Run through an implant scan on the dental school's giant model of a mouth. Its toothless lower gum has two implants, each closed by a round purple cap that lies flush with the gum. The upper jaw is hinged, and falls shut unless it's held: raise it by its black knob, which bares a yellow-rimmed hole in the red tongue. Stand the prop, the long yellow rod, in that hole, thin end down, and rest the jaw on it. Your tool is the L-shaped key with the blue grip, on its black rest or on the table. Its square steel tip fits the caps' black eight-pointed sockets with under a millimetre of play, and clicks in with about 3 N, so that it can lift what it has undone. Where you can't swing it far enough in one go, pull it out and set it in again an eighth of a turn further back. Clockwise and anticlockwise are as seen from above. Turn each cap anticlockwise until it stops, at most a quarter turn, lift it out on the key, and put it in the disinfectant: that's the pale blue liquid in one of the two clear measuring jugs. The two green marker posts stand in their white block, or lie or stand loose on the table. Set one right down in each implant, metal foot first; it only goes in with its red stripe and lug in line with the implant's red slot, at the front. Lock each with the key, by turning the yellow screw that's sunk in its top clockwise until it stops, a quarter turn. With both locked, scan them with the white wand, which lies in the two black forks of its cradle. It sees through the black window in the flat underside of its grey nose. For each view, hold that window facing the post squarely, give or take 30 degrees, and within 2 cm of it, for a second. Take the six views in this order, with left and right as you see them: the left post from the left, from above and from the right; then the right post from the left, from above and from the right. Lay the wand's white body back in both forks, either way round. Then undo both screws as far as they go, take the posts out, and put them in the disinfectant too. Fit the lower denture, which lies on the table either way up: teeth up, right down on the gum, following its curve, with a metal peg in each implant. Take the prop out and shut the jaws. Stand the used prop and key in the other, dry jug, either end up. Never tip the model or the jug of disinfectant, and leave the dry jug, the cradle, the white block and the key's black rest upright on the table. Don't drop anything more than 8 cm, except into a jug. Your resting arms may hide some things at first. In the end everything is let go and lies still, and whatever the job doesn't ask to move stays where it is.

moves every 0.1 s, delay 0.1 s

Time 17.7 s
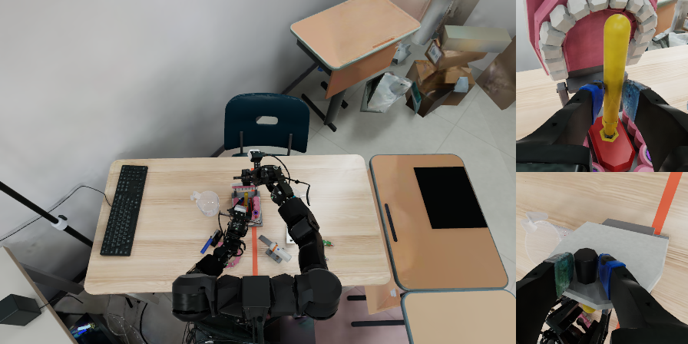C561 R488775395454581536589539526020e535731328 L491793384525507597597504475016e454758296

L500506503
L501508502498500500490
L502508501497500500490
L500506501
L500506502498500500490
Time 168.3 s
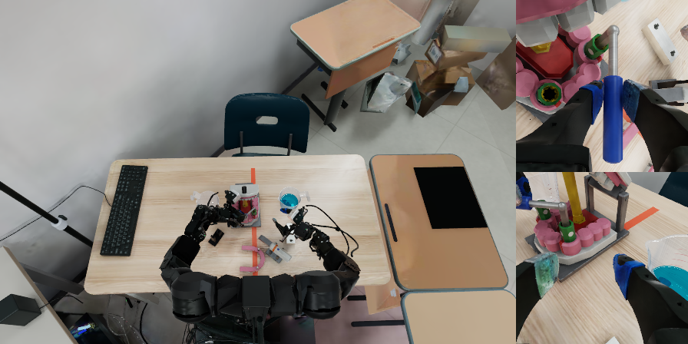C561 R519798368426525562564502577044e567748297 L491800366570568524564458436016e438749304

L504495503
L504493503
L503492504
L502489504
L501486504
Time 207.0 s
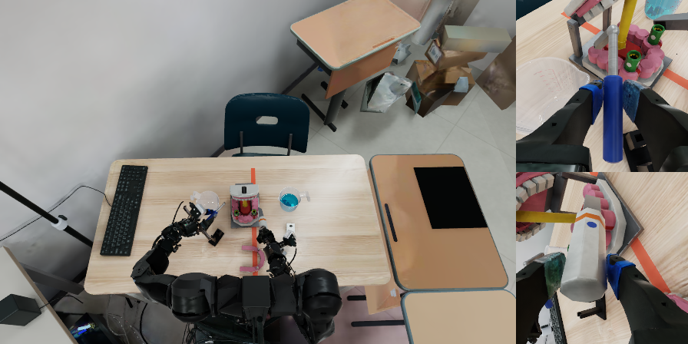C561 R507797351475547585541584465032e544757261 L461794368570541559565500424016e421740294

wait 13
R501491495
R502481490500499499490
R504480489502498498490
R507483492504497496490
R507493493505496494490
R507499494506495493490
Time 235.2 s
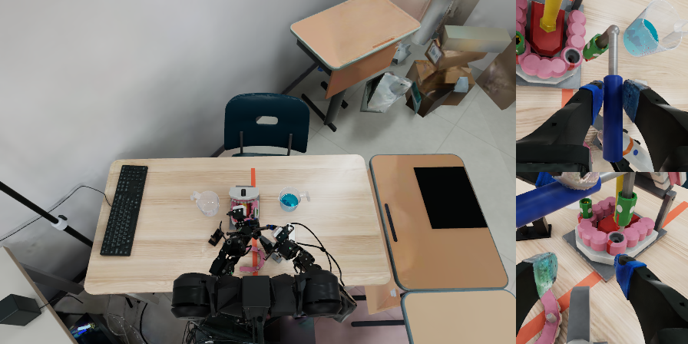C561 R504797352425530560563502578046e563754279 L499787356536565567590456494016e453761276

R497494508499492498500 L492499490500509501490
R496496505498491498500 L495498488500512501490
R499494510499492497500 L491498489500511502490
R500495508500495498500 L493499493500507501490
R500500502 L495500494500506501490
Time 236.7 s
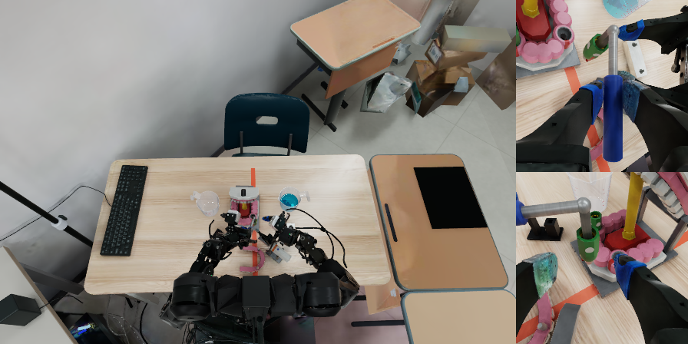C561 R502794356419533548552502586046e565752288 L495786348553565554584457468016e440757273

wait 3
R495501503
R491503506
R489503506
R491503503
R493503502
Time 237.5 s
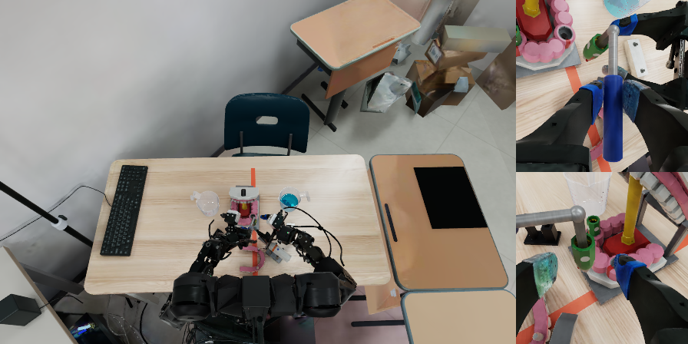C561 R499794358419532549552502585046e564752290 L495786347553565554585457468016e440757273

R493503503
R491503503500499500500e497499509
R491503503e497499510
R492503503
R495502502
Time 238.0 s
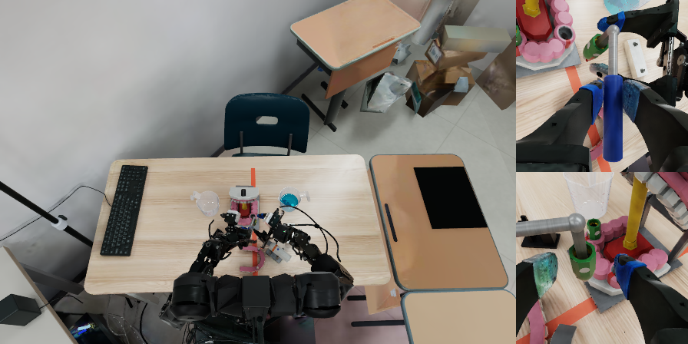C561 R496796360419533548551501586046e562752293 L495786347553565554585457469016e440757273

R496501500
R498501499
R498500499500500500460
R497500499500499501460
R498500499500499500468
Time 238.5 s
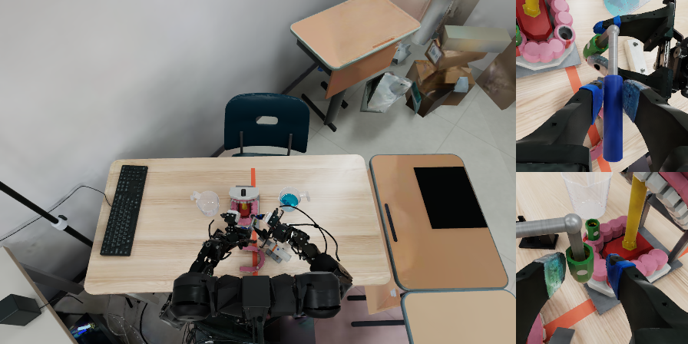C561 R495795360418532548551502586020e561753294 L495785348553565555585457469016e440757273

R500501501500500500481
R500500500500500500481
R499500500500500500481
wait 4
R500501500 L500497501
R499501500 L500494501
R500502501 L500491501
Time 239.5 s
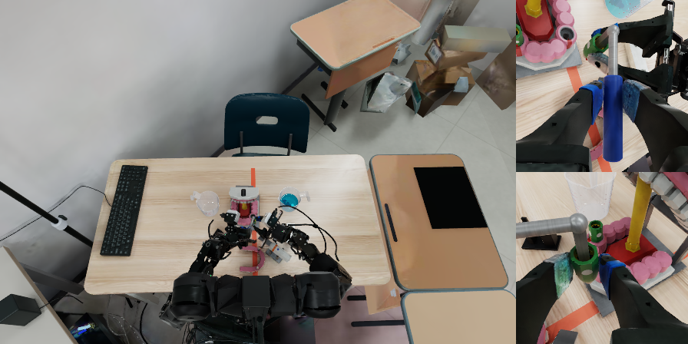C561 R495796359418532548551502586020e561753294 L494785348553565554585457469016e440757273

R501503501 L501490501
R502505502 L502488501
R503504502 L502491501
L499496503
R499498500 L499499503
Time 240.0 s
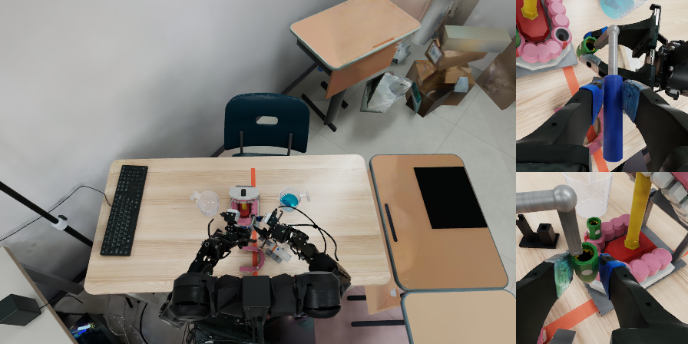C561 R495797360419533548551501586020e560753294 L495782347554565553584456468016e439757273

R498499499 L499499503
R499499499 L499499503
L499498503
L499499502
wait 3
R508499496
R515497492
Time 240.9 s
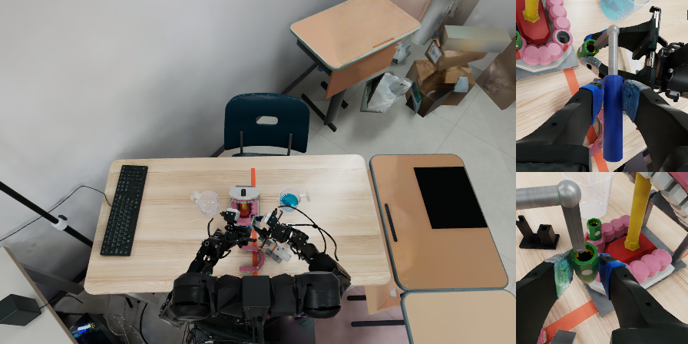C561 R495796360418532548551501586020e561752294 L495782348554565554584457468016e439757274

R519499494498501499490
R518499498497503497490
R516497506496504495490
R515497511495505495490
R519496517493507493490
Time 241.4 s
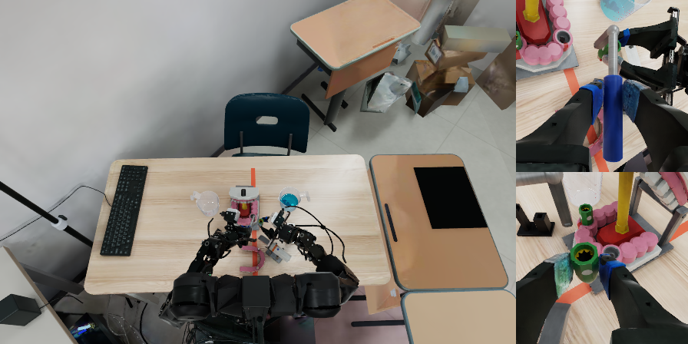C561 R504796360423540550555504583020e566750292 L495782348554565554584457468016e439757274

R523495520491508491490
R527493524490510490490
R527493524490510489490
R527494524489510489490e504491517
R526494524489510489490
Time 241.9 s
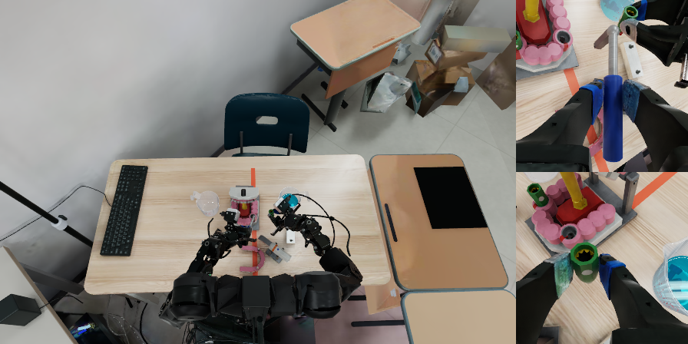C561 R516795370441562551569507572020e567748297 L495782348554565554584457468016e439757274

R527496524489510489490
R527498522488510489490
R525497522488510489490
R524495523489509489490
R523497520490508490490
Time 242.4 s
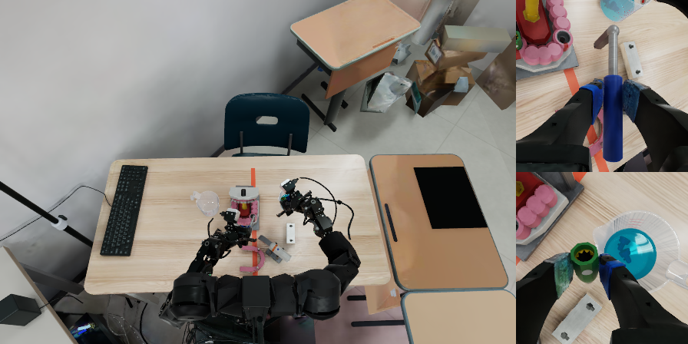C561 R529793382464582545581503558020e565743307 L495782348554565554584457468016e439757274

R520498517491508491490
R512500509494505495490
R507504508496503497490
R508510507495503496490
R506509506496502496490
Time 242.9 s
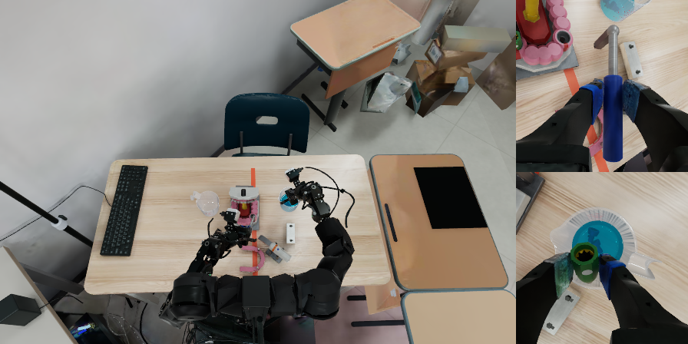C561 R535793388477589540587501550020e561740315 L495782348554565554584457468016e439757274

R503508503
R501509501
R499509501
R498507501
R499507501
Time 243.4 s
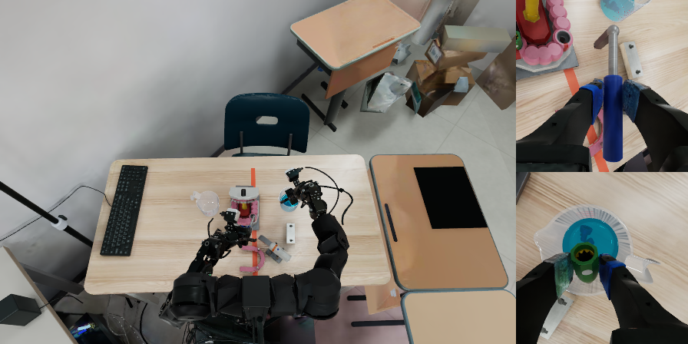C561 R536797389478590538587500549020e558739317 L495782348554565554584457468016e439757274

R499507501
R499505501
hold
hold
hold
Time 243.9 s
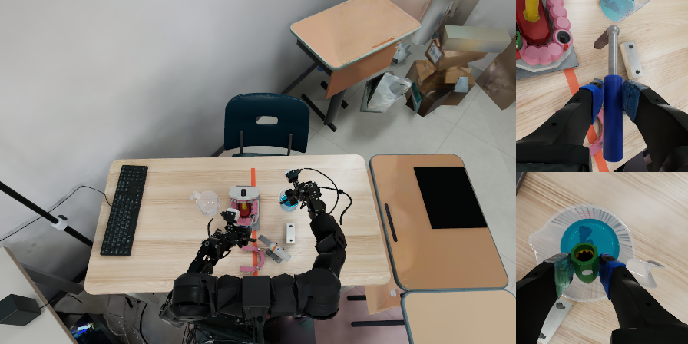C561 R536799390479590538587500549020e556739318 L495782348554565554584457468016e439757274

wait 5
R500500500500501500516
R500500500500500500516
R500500499500500500514
hold
hold
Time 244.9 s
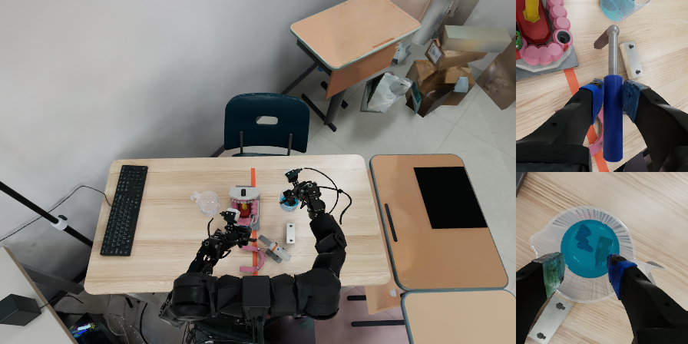C561 R535799390478590538587500549034e557739318 L495782348554565554584457468016e439757274

hold
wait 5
R502490497 L489506507500506501490
R504479494 L478512515500512501490
R503482497 L477511515500507502490
R497488496502498503511 L477510516500508502490
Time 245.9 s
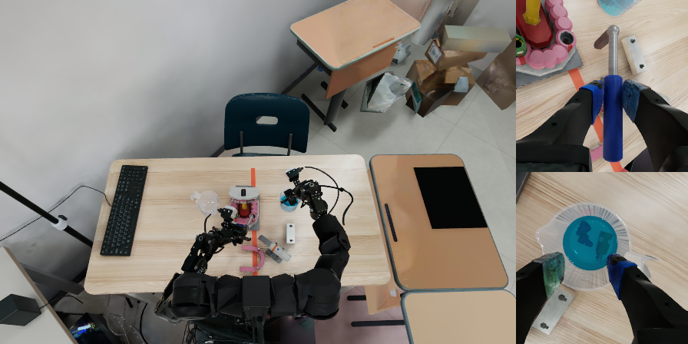C561 R537793389479590539587499549034e560739316 L488785351557566549582458461016e435755278

R493490491503496505511 L479511515500514500490
R496492492503497504506 L475511517500510502490
R491496493505495505500 L475511518500510502490
R484500492507493507500 L476513518500515501490
R489502492505495505500 L477512515500510502490
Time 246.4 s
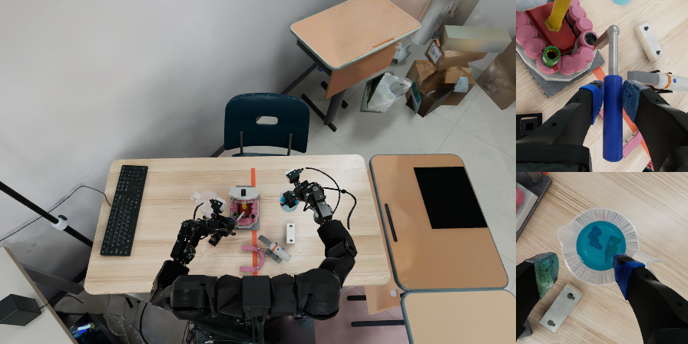C561 R532791385468584543583502556044e564741311 L479790357568566533569458442016e431752287

R486504490507493507500 L479510515500509501490
R480503489511490510500 L480511515500513500490
R478510484511488510500 L484511512499505500490
R478511484510488510500 L494508506500498500490
R477511485510489511500 L501504499e494496500
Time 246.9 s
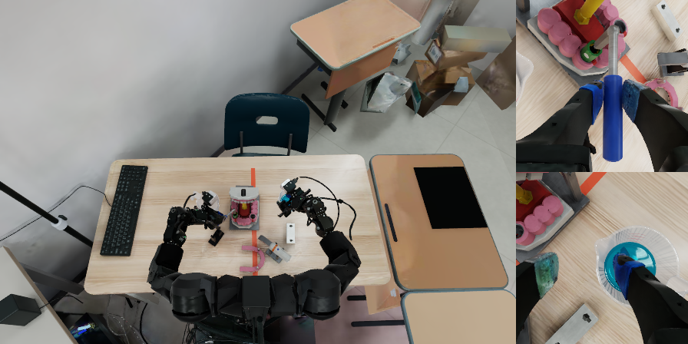C561 R522793380447569549571505570044e566745305 L471794363570566526563459434016e430748297

R478511486510489511500 L501504496e492494500
R486510490505493507500 L499504496
R486509492504494506500
R485507493507494507500 L501498502
R486509492506493506500 L500499501
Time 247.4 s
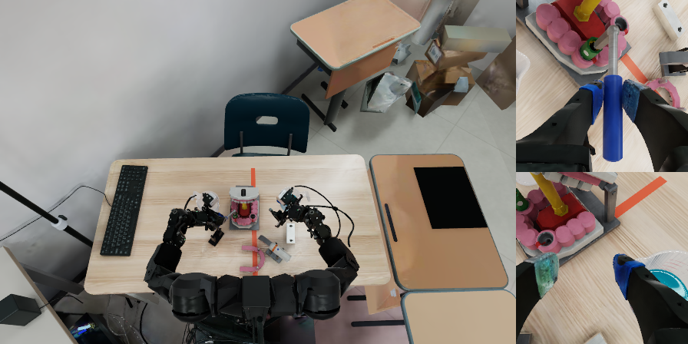C561 R514796376432553550560503580044e565747302 L471796362570567525563458435016e428747297

R490509493503495504500e498498506
R492506496502496504500e499497507 Le494493503
R493502498504497504500 Le493492503
R495503499504497503500 L499501499
R491503496503496503500
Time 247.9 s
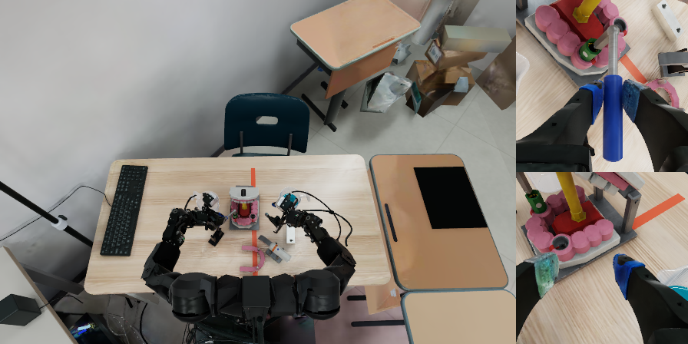C561 R511799373425545547554502584044e563747304 L471796362570566525563458435016e427745298

R492503497503496503500
R493502499503497503500
R495502499501498502500e498497507
R498501499e501496505
hold
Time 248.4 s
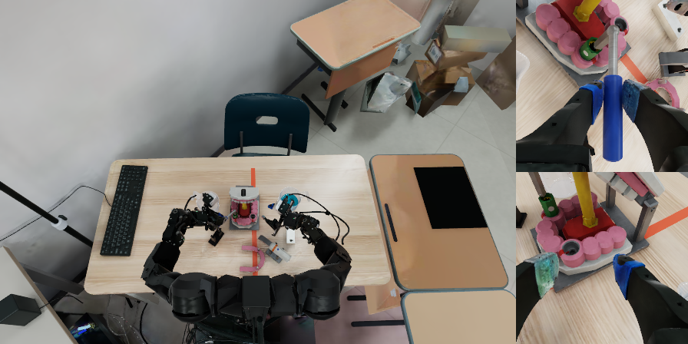C561 R507800371420541544549502587044e561747306 L471796362570567526563458435016e427745298

R503500502
R502499502
hold
hold
hold
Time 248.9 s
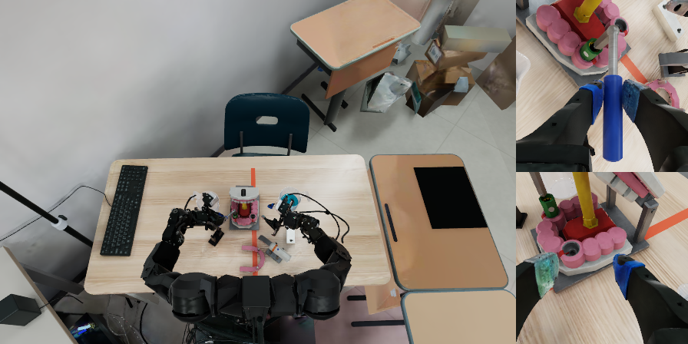C561 R508800371421541545550502587044e561747306 L471796362570566526563458435016e427745298

hold
L499503500500499499490
L499506500
L498509499499499500490
L500506498
L502503497
L502503497
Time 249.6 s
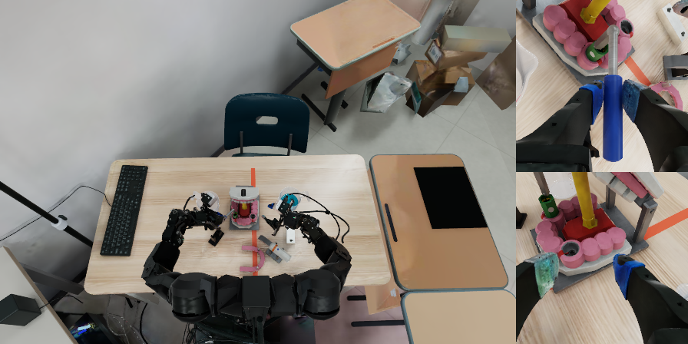C561 R508800372421541545550502587044e561747306 L470797363570566528565458436016e427745298

L502503497
L502503497
L502503497
L501502498
L500501498
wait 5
L501497500
L501494499
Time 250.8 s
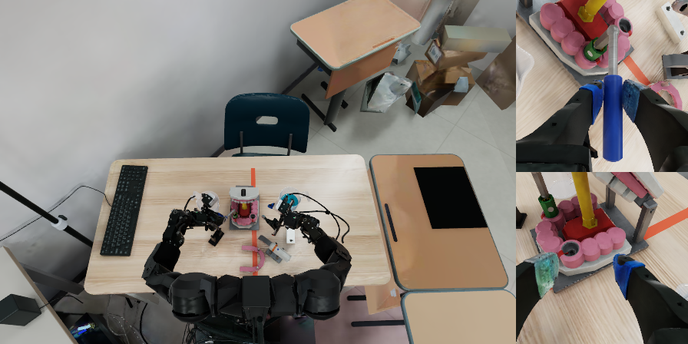C561 R508800372421541545550502587044e561747306 L471797362570566526564458436016e427745298

L501496499
L499501499500500501490
L499505499
L499505500
L500505502e498495505
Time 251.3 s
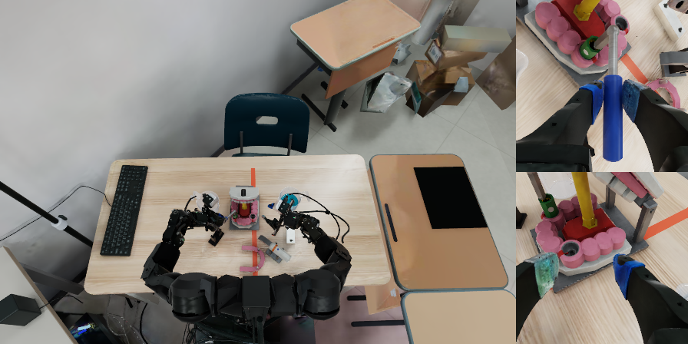C561 R508800372421541545550502587044e561747306 L471797362570567526564458435016e427745298

L501505502e498495506
L498505501
L496506499
L497506499
L498506500
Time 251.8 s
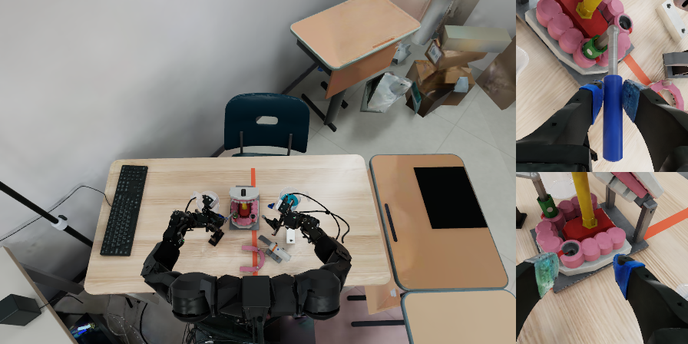C561 R508800372421541545550502587044e561747306 L471799362571565527564457436016e427744299

L498505500
L498504499e498496503
L498504499e497496503
L497503498
L498502499
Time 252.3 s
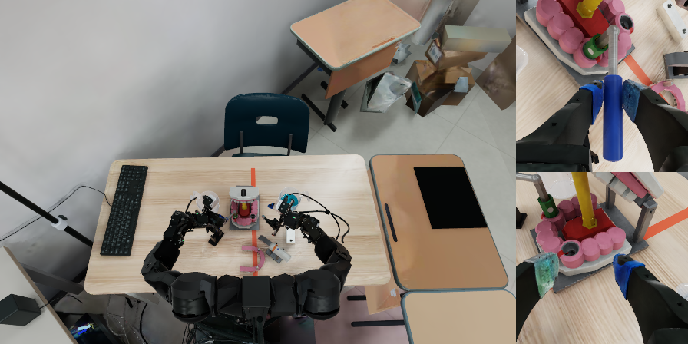C561 R508800372421541545550502587044e561747306 L471800362571565527564457436016e426744299

L498502499
L498502499
L499501499
L498501499
hold
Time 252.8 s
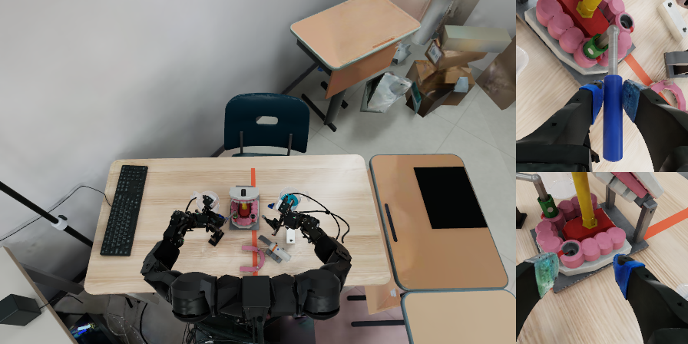C561 R508800372421541545550502587044e561747306 L471800362571565527563458435016e426744300

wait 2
L501501501
L503500503
L504500504
L505500505
L506499506500498500490
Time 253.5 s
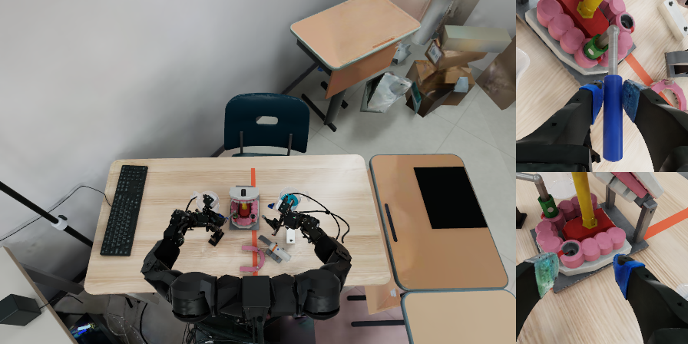C561 R508800372421541545550502587044e561747306 L471800363570566526563458435016e427743300

L507499506
L509499507
L509499507
L507498505e500497505
L504497502501498498490e497495502
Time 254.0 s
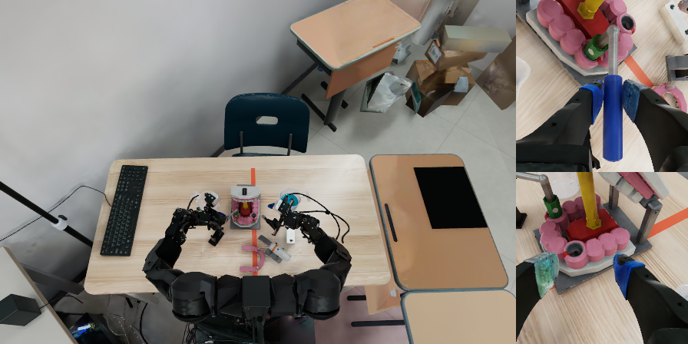C561 R508800372421541545550502587044e561747306 L473800364570567526564458436016e427743301

L503498501
L503498501
L503498502
L503498502
L504497502
L504497502
L502498502
L502498502
L502498501
L501499501
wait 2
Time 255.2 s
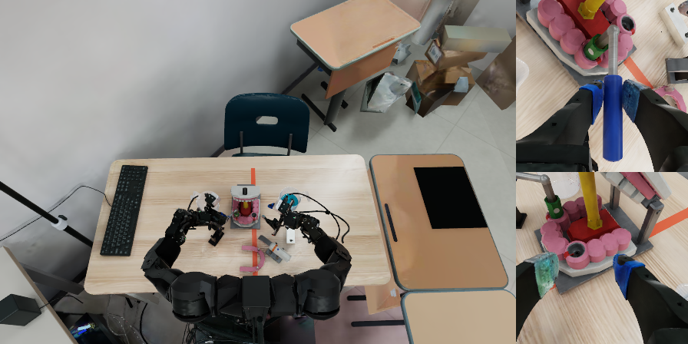C561 R508800372421541545550502587044e561747306 L473800364570566527565458436016e426743301

L502498501
L502498501
hold
L500499498500493500490
L500499496500487500490
L502500494500483500490
L504499494500482500490
L505499494500481500490
L506499494500481499490
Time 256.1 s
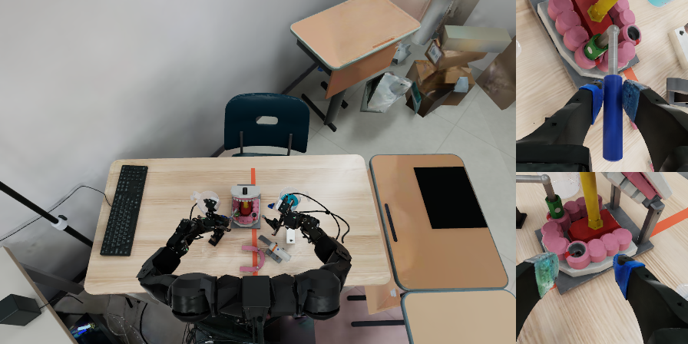C561 R508800372421541545550502587044e561747306 L476800362559566546580458457016e424745293

L506499495500481499490
L506499495499481500490e508513482
L507499497499481500490e512515483
L507499497500481499490
L507500498500482499490
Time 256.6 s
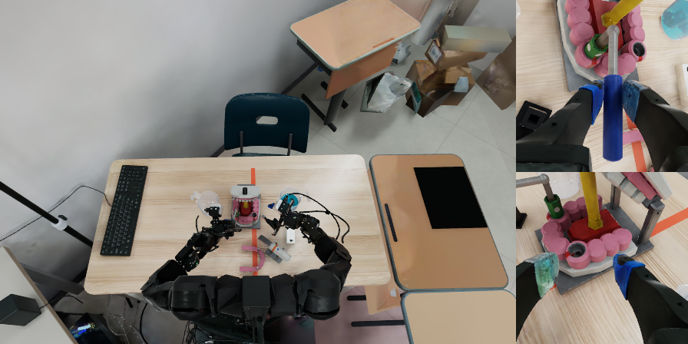C561 R508800372421541545550502587044e561747306 L479800361540566564590458487016e428750286

L507500498500481500490
L507500499500482500490
L506500499499484500490
L500501499499499500490
L495503498499514500490e489494499
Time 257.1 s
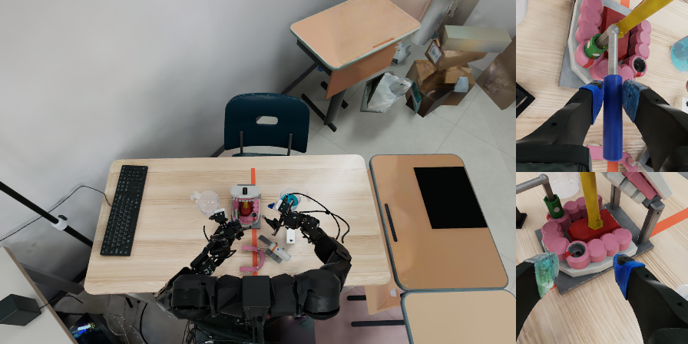C561 R508800372421541545550502587044e561747306 L482800361523566572590458509016e435755283

L495501500499513500490e490495501
L499499503499504500490
L501495504
L502491504
L500490502
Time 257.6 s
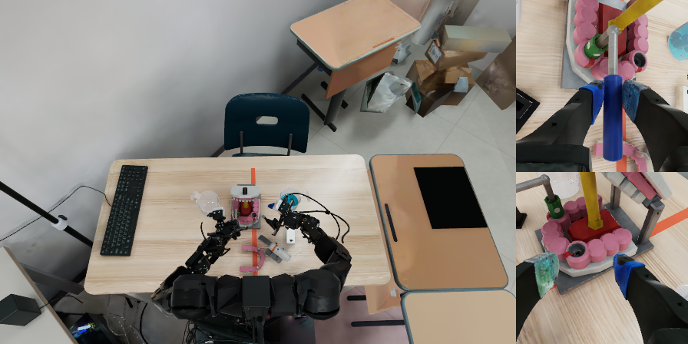C561 R508800372421541545550502587044e561747306 L481799361530567568591458501016e433754283

L500489500
L499487499
L498487498
L495493498500507500490e494496497
L494499498499513500490e490493500
